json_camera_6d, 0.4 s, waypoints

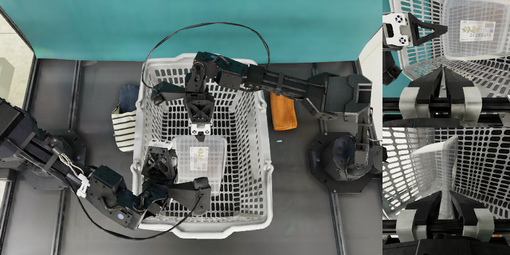R 26 20 783, 1 80 60, 1 -60 80, 9. L -46 67 706, 25 -43 87, -2 89 45, 0. Camera 953, 0 -35 -94
{"right": {"position": [0.026, 0.020, 0.783], "rotation": [-1.000, 0.005, 0.017, 0.011, -0.603, 0.797], "gripper": 0.009}, "left": {"position": [-0.046, 0.067, 0.706], "rotation": [0.968, 0.128, -0.216, -0.017, 0.892, 0.452], "gripper": 0.000}}

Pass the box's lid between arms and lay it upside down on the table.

{"right": {"position": [0.023, 0.022, 0.788], "rotation": [-1.000, 0.011, 0.011, 0.003, -0.582, 0.813], "gripper": 0.000}, "left": {"position": [-0.018, 0.067, 0.740], "rotation": [0.967, 0.123, -0.224, -0.001, 0.878, 0.478], "gripper": 0.000}}
